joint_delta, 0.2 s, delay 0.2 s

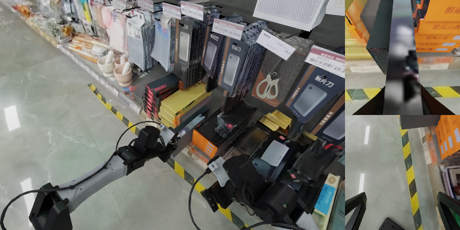R joints 34 48 71 -75 0 0, 162 -203 270, 51 34 -79, 56 -83 0, 98. L joints -45 104 86 -17 4 3, 370 -76 215, 53 -63 -57, -77 -64 0, 31. Camera -77 -56 886, 68 -4 -73, -8 -100 -2

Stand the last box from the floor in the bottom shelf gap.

L500576606441496495469
